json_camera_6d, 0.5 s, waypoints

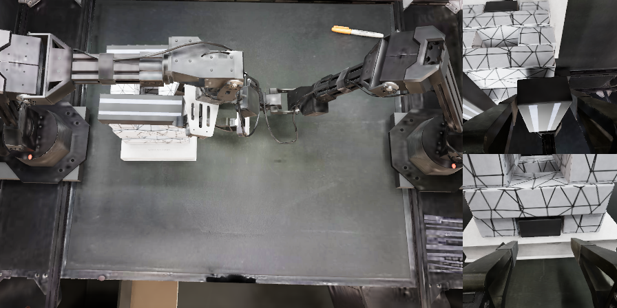R -63 -113 938, -98 5 18, 0 -97 23, 61. L -103 -89 759, -50 19 84, 0 98 -22, 54. Camera 941, -1 -23 -97
{"right": {"position": [-0.063, -0.113, 0.938], "rotation": [-0.181, -0.225, -0.957, -0.004, -0.973, 0.229], "gripper": 0.061}, "left": {"position": [-0.103, -0.089, 0.759], "rotation": [0.863, 0.111, 0.492, -0.002, 0.976, -0.217], "gripper": 0.054}}

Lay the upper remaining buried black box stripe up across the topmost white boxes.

{"right": {"position": [-0.063, -0.113, 0.938], "rotation": [-0.181, -0.225, -0.958, -0.005, -0.973, 0.229], "gripper": 0.062}, "left": {"position": [-0.104, -0.087, 0.765], "rotation": [0.865, 0.097, 0.492, 0.010, 0.978, -0.209], "gripper": 0.043}}
